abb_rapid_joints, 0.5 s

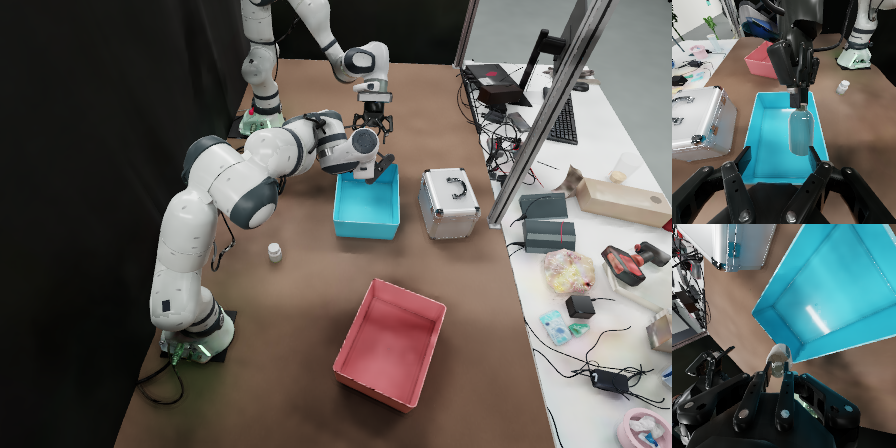R joints 13 24 39 -110 32 156 59, 439 62 248, -1 64 -76, -63 -60 -49, 23. L joints -8 3 -19 -129 -62 136 110, 477 159 242, 0 -70 -71, -100 1 0, 88. Camera 431 -981 1180, -5 62 -78, 100 8 0
T_ROB_R: MoveAbsJ [13.2,23.7,39.1,-110.2,31.5,155.6,58.8], vmax, fine, tool0;
T_ROB_R: g_MoveTo 23.0;
T_ROB_L: MoveAbsJ [-7.9,3.4,-19.1,-129.1,-62.1,135.9,109.7], vmax, fine, tool0;
T_ROB_L: g_MoveTo 88.0;

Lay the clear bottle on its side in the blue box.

T_ROB_R: MoveAbsJ [10.8,30.2,40.7,-104.6,33.7,157.2,53.9], vmax, fine, tool0;
T_ROB_R: g_MoveTo 0.1;
T_ROB_L: MoveAbsJ [-9.4,7.3,-20.7,-127.7,-63.7,139.7,110.7], vmax, fine, tool0;
